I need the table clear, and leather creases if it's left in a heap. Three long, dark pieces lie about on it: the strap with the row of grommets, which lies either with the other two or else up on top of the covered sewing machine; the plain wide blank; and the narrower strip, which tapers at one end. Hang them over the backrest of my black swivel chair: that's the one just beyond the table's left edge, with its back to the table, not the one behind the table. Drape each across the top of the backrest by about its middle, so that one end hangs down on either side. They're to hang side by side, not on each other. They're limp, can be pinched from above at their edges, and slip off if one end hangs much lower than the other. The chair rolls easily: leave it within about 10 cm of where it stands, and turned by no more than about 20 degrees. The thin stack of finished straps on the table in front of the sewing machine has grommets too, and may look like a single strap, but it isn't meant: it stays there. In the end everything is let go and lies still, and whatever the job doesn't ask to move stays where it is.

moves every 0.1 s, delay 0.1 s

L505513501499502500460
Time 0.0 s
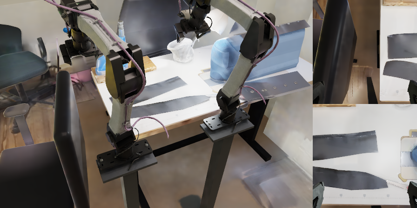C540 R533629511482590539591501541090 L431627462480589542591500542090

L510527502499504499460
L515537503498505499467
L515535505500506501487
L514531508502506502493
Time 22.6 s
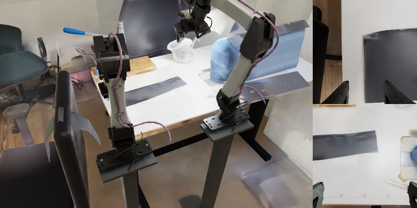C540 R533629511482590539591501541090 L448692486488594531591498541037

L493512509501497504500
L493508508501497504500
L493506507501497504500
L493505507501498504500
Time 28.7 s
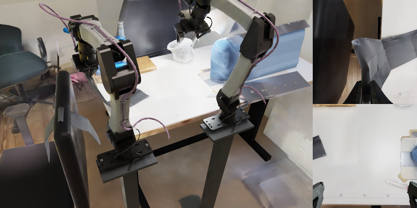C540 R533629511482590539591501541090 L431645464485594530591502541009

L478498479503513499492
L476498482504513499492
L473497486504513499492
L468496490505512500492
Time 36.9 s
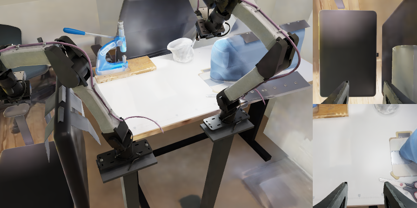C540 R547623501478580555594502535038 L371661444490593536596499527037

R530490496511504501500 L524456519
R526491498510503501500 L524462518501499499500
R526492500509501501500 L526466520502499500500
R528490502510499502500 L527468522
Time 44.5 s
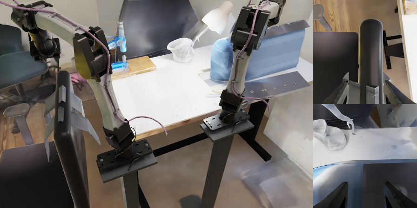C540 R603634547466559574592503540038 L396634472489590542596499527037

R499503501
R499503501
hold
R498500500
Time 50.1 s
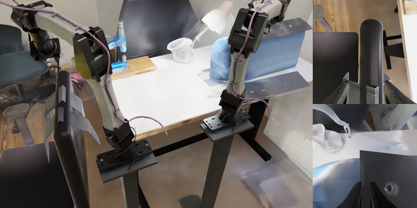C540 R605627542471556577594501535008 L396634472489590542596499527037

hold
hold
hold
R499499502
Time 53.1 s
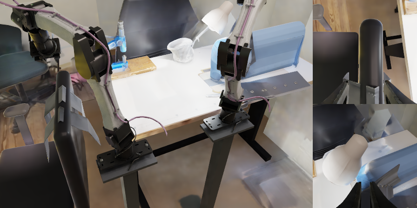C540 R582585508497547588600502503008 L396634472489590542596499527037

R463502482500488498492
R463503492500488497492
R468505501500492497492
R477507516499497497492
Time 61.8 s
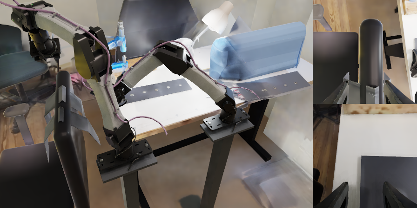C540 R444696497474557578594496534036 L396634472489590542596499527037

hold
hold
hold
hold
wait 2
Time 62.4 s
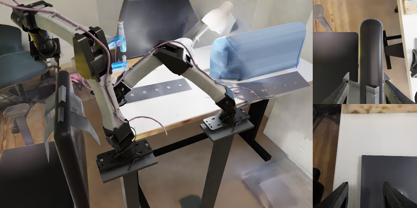C540 R444696497474557578594497534036 L396634472489590542596499527037

hold
hold
hold
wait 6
R506486502500500500535
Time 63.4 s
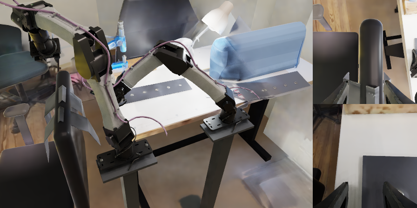C540 R444696497474557578594497534036 L396634472489590542596499527037

R511472505500500500535
R516460507500500500519
R515457505
R517450508
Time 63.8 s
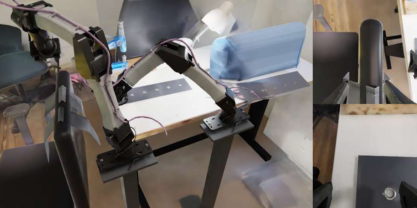C540 R446690497474558578594497534071 L396634472489590542596499527037

R522452508500499500500
R528455508499499497500
R523464507499499497500
R526465507498498497500
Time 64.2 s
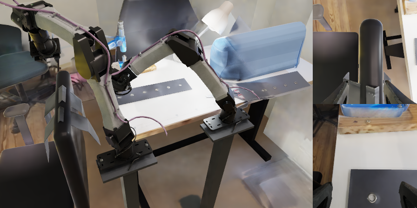C540 R451679499473557577594499533071 L396634472489590542596499527037

R532467506497498496500
R536468505496498495500
R538465506496498497500
R540466505495497497500
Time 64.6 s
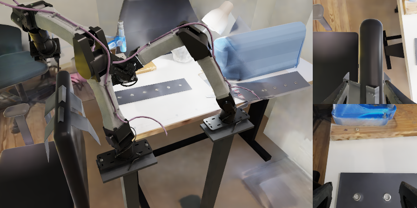C540 R459669502474561575594499533071 L396634472489590542596499527037

R536475503495497496500
R537478503495497496500 L508509504
R540480502494496495500 L516517509
R536487501494496495500 L516517508
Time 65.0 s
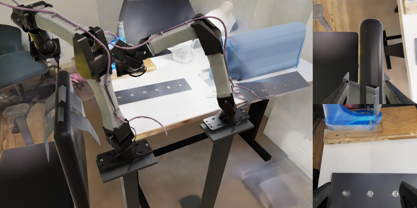C540 R469661503475565572594499534071 L398637472491591540596497527037

R537482502494497496500 L518514511502498503500
R539481501494497496500 L516510513504497506500
R535487499495496495500 L513507509504496506500
R538484500494496495500 L513508512504496505500
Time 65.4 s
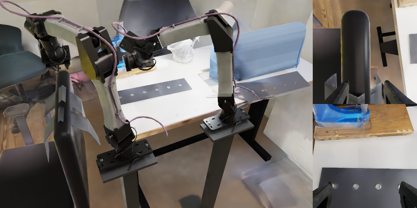C540 R478656505475569568594500534071 L405644475493592539597496526037

R540484501493496495500 L512511514504496505500
R535488500494496495500 L510511511503496504500
R539486499494496495500 L513513512503497504500
R540486498493496495500 L513513513504496505500
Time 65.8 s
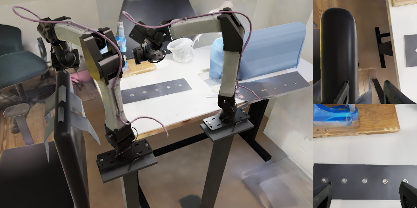C540 R487651506476573564594500535071 L411649478493591540596496526037

R535490497494496495500 L511509510504496505500
R539487499494496496500 L513510512504496505500
R540486498493495495500 L512511513505496505500
R534490497494495496500 L511510511504496505500
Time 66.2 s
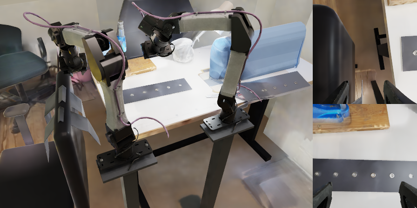C540 R498645508477578559593500536071 L417656481491591541596497527037

R537487497493495496500 L513512512504496504500
R537484496493495496500 L513513514505496505500
R531485496494495497500 L511510511505496505500
R534480498495495498500 L513511512505496504500
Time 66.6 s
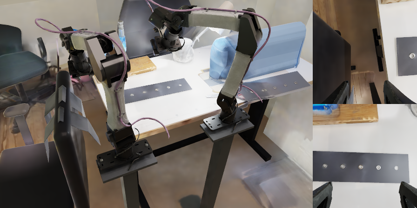C540 R508643509480582554593499536071 L423662484491591541596498527037

R536478496494494498500 L512511514505495505500
R531482496495495498500 L510508512505496504500
R533480496494495498500 L512512513505496504500
R535481495493494497500 L512513514505495504500
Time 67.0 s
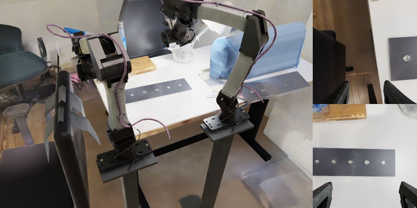C540 R518637511482585549594500535071 L430668487490590542596498527037

R529484494494494498500 L510511512505496504500
R533482495494494498500 L513514513504496503500
R535481492494492497500 L511517513505495504500
R529483493495493498500 L509516511504495503500
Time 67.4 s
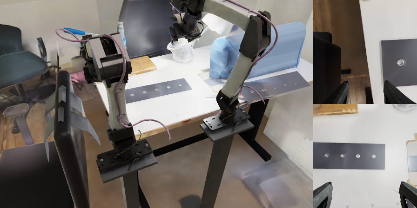C540 R527633512483589543593500536071 L435672490489590543596499528037

R519489492497494499500 L510523511503496503500
R507496488498493499500 L509527512503496503500
R502498489499494500500 L506523509503496503500
R501496492500495501500 L505525508502496502500
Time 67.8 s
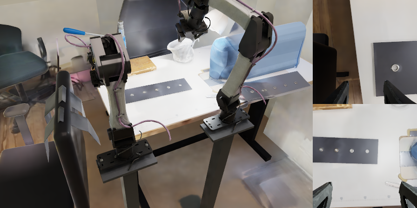C540 R533630512484591539593500537071 L441681493488589543596499528037

R501496493500496501500 L502521509504496503500
R501495494501496501500 L502523509504496503500
R501495495501497501500 L502518505503497502500
R501497497 L499515504503497502500
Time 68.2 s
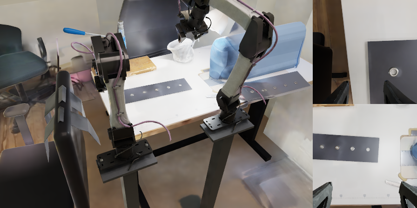C540 R533629511483590539592500540071 L443688494488589544596499529037

L497511505503497503500
L498513503502497502500
L499514501501497502500
L499514501501498502500
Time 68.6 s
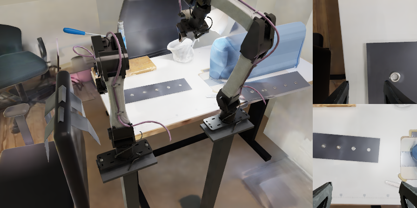C540 R533629510482590539591501541071 L443690495487588545596499530037

L499513501501498502500
L499513501501498502500
L499512500501498502500
L499509499501498502500
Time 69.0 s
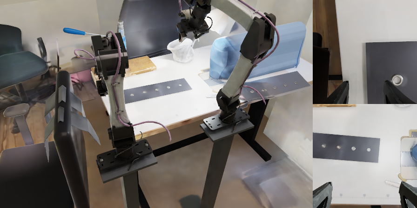C540 R533629510482590539591501541071 L443693495487588545596499530037

L498506499501498502500
L498504499501498502500
L498504499
L498504498
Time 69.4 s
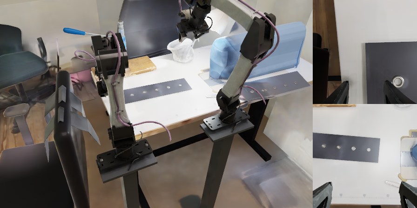C540 R533629510482590539591501541071 L443694496487588546596499530037

L498505498
L499504498
L499502499
hold
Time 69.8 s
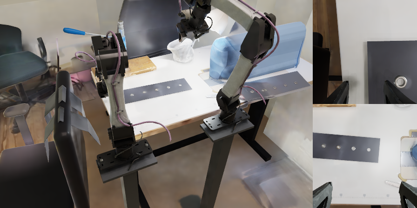C540 R533629510482590539591501541071 L443695495485588545595500531037

hold
hold
hold
L501503500
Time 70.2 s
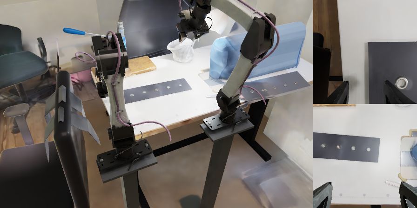C540 R533629510482590539591501541071 L443695495484588546595501531037

L502506500
L502509501
L503510501
L502509502
L501507502
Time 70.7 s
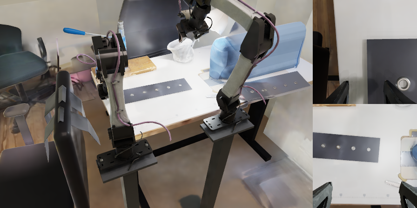C540 R533629510482590539591501541071 L443698495485588545595501531037

L501506502
L501507502
L502509502501499500500
L500500500
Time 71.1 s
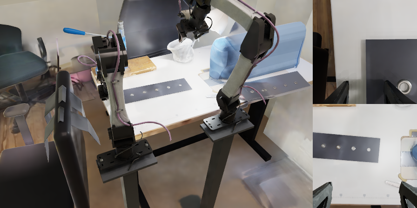C540 R533629510482590539591501541071 L443699496484587546595500531037

L500500500
hold
hold
L500500499499501500462
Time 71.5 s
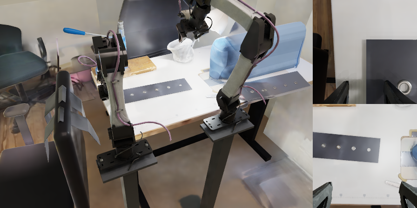C540 R533629510482590539591501541071 L443699496484587547595500532037

L500500499499501500462
L498501498499500501484
L499501498499500500492
L499501498499500500492
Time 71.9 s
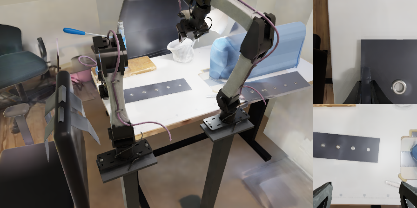C540 R533629510482590539591501541071 L444699496485587547595500531009

L499501499499500500492
L500500499
L500500499
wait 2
L500476499
L500452499
L500430500
L500414504503500501492
L499414502
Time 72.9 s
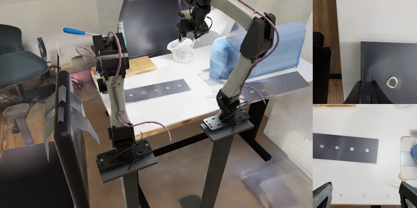C540 R533629510482590539591501541071 L444683497484587546595500532009

L500420497
L492427491
L484429488498501499492
L472442485499502499492
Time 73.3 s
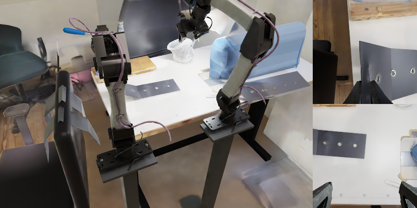C540 R533629510482590539591501541071 L440659498482587546594502533009

L467455484500504499492
L467473485500506499492
L467484488501507498492
L467490493502508498492
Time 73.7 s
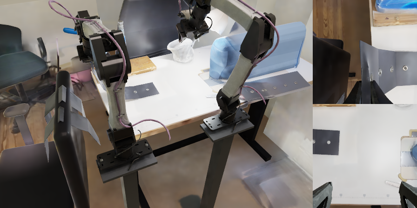C540 R533629510482590539591501541071 L426648492481588544594503535009

L466492496503508498492
L465490498504508499492
L465488499505508500492
L464487499506508501492
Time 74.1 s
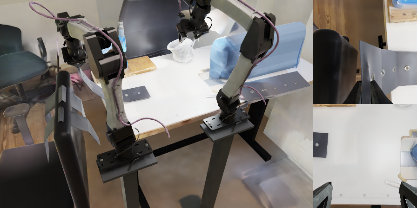C540 R533629510482590539591501541071 L414649488484589542594501534009

L463488499506507501492
L463489498506507501492
L462490498506506501492
L462490498506506500492
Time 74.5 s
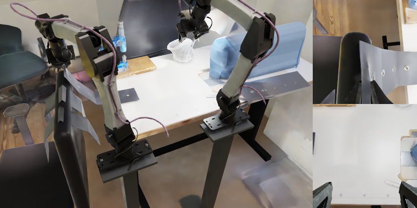C540 R533629510482590539591501541071 L401648485484589542595501532009

L462490498506506501492
L461491497506506501492
L461492496505505501492
L461494496505505501492
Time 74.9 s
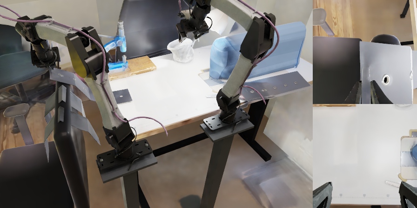C540 R533629510482590539591501541071 L387648481486589543595500531009

L461497496505505501492
L462501495505505501492
L459503493505503502492
L458507493505503503492
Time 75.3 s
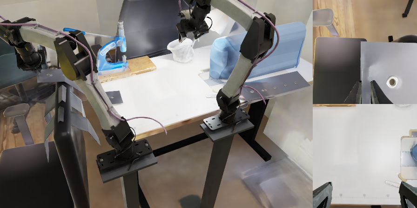C540 R533629510482590539591501541071 L373650477488589543595499530009

L460511494505503502492
L464517496505503502492
L467521498505504502492
L470525499505503502492
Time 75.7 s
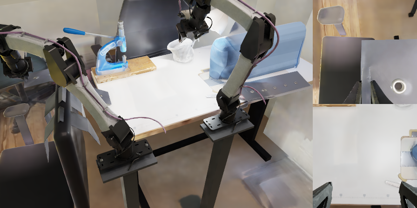C540 R533629510482590539591501541071 L362657473488590543595498530009

L469526501506503503492
L473529504507503504492
L476531505507503505492
L485534508507503505492
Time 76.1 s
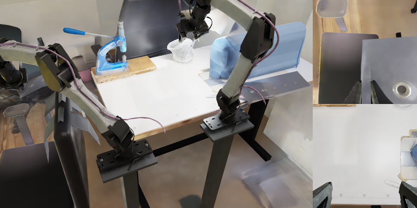C540 R533629510482590539591501541071 L355668470489590542595498530009

L492540510506503504492
L497538511506502505492
L497527513506502507492
L497514515507502509492
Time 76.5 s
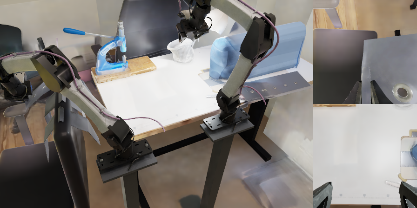C540 R533629510482590539591501541071 L359686469494591541595493529009

L492496515508501510492
L493490515508501510492
L494486515507501510492
L497486514507501509492
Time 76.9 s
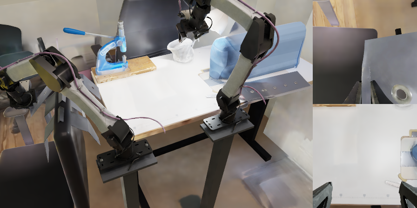C540 R533629510482590539591501541071 L360692470493590542596495528009

L498487513507500507492
L498487512506500507492
L497487512506500506492
L497487512506500506492
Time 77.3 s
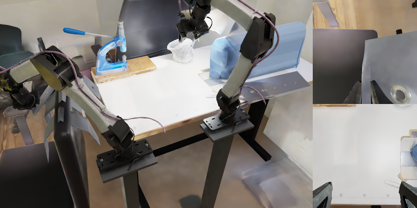C540 R533629510482590539591501541071 L361694471492590543596495527009

L498488511506499506492
L497487511506499506492
L496484510506499506492
L493481510506500506492
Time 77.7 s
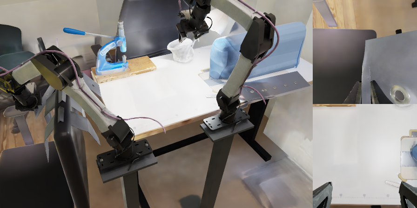C540 R533629510482590539591501541071 L362696472492590543596496527009

L493481509505500506492
L494481509505500506492
L494481509505500506492
L495483508505500505492
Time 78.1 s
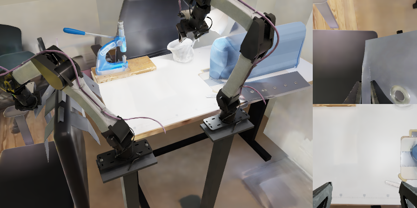C540 R533629510482590539591501541071 L361694472489589545596498528009

L497488507504500503492
L500495505
L503500504
L504502502
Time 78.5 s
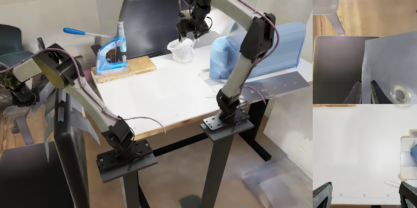C540 R533629510482590539591501541071 L360691473485587547596501528009

L503501502
hold
hold
hold
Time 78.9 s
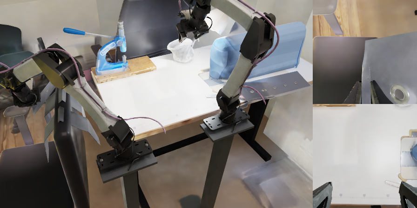C540 R533629510482590539591501541071 L360691474486587548596500528009

hold
hold
L500501499500500500529
L500501499499500500529
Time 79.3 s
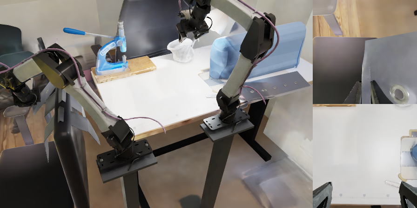C540 R533629510482590539591501541071 L361691474487587548596500528015

L500500499499500500522
hold
hold
hold
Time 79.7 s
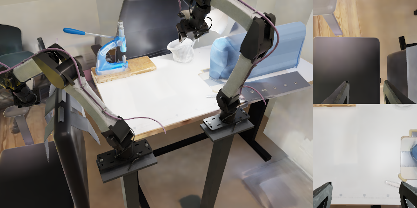C540 R533629510482590539591501541071 L361691474487587548596499528037

hold
hold
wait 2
L501477500
L502453501
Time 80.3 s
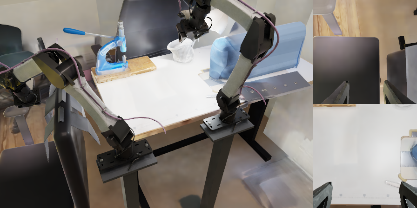C540 R533629510482590539591501541071 L361691474487587547596499528037

L502431502
L502417502
L511419497
L520429492499499497500
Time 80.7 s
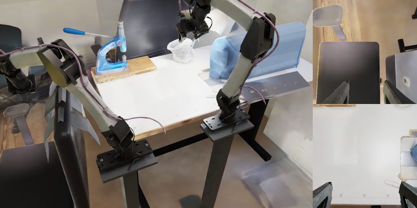C540 R533629510482590539591501541071 L360667476483585550596503527037

L532440487497499494500
L538444484497499494500
L544449482497499494500
L547451481498498496500
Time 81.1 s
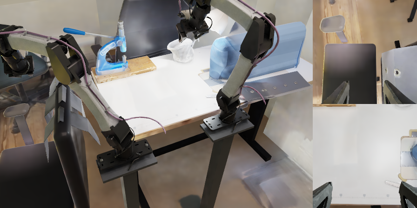C540 R533629510482590539591501541071 L368647473485586549596501526037

L546456481498498497500
L545461481499498497500
L531480486498498496500
L517498490497498495500
